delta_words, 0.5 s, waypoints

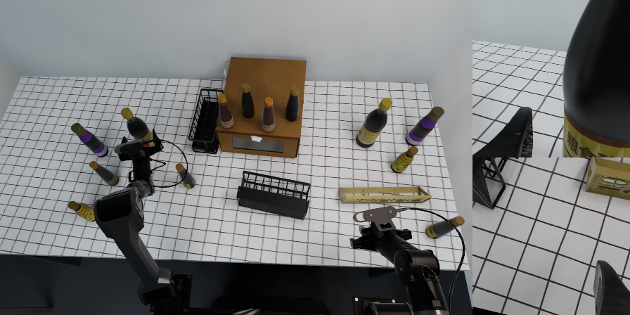R 275 851 182, -9 86 51, 99 1 16, 24. L -432 907 537, -25 15 96, 97 1 25, 98. Camera 1029, -9 90 43, 100 10 0

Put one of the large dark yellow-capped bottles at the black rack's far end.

R right 0 open 1 L left 5 down 8 away 26 tipnear 1 open 1
